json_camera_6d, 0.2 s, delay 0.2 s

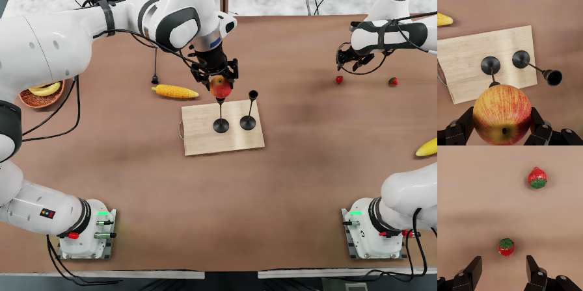R 550 -334 1123, 2 36 93, 100 6 -4, 60. L 6 -190 839, 22 47 85, 97 -3 -24, 70. Camera 1030, -2 -36 -93
{"right": {"position": [0.550, -0.334, 1.123], "rotation": [0.070, -0.932, 0.356, 0.997, 0.059, -0.043], "gripper": 0.060}, "left": {"position": [0.006, -0.190, 0.839], "rotation": [0.085, -0.883, 0.462, 0.971, -0.030, -0.236], "gripper": 0.070}}

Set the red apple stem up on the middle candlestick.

{"right": {"position": [0.552, -0.323, 1.145], "rotation": [0.072, -0.932, 0.356, 0.997, 0.060, -0.044], "gripper": 0.060}, "left": {"position": [0.007, -0.183, 0.853], "rotation": [0.089, -0.881, 0.465, 0.978, -0.011, -0.207], "gripper": 0.030}}
